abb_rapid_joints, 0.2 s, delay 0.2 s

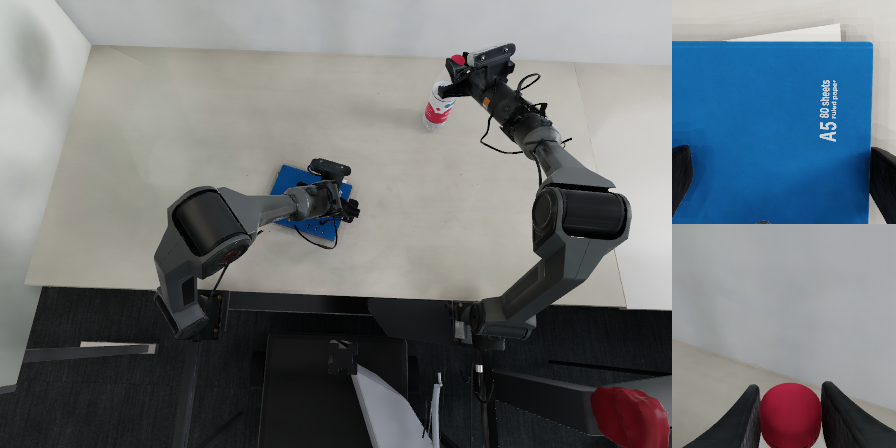R joints -4 108 -67 -60 -31 47, 533 -236 228, 87 39 -31, 41 -91 2, 31. L joints -53 114 -60 28 33 -58, 275 43 25, 31 2 -95, -26 -96 -11, 98. Camera -41 15 878, 29 0 -96, 3 -100 1
T_ROB_R: MoveAbsJ [-3.9,108.4,-67.0,-60.1,-31.3,46.9], vmax, fine, tool0;
T_ROB_R: g_MoveTo 31.1;
T_ROB_L: MoveAbsJ [-53.3,114.2,-60.4,28.1,32.9,-58.3], vmax, fine, tool0;
T_ROB_L: g_MoveTo 98.4;

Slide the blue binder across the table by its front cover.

T_ROB_R: MoveAbsJ [-4.0,108.9,-66.7,-60.9,-33.0,47.1], vmax, fine, tool0;
T_ROB_R: g_MoveTo 28.4;
T_ROB_L: MoveAbsJ [-42.5,109.5,-51.9,29.5,27.8,-51.2], vmax, fine, tool0;
T_ROB_L: g_MoveTo 99.4;
